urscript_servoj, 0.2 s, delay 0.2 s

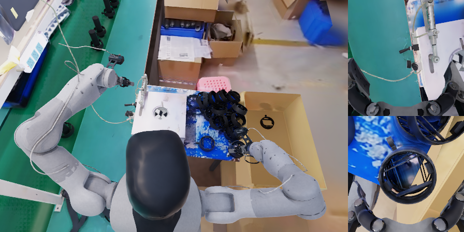R joints -95 41 55 -114 16 -16 17, 352 -434 59, 40 20 -89, 38 -92 -3, 126. L joints 120 57 -120 -89 -52 13 -45, 559 249 339, 56 -8 -82, -15 -99 -1, 126. Camera -83 -49 1163, 49 1 -87, 7 -100 3
servoj([-1.6578, 0.7137, 0.9628, -1.9982, 0.2854, -0.2714, 0.3023]) # right
rq_move(0) # right
servoj([2.0958, 0.9899, -2.0900, -1.5449, -0.9141, 0.2253, -0.7858]) # left
rq_move(0) # left

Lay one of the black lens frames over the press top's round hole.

servoj([-1.6849, 0.6857, 0.9694, -1.9905, 0.2629, -0.2492, 0.2865]) # right
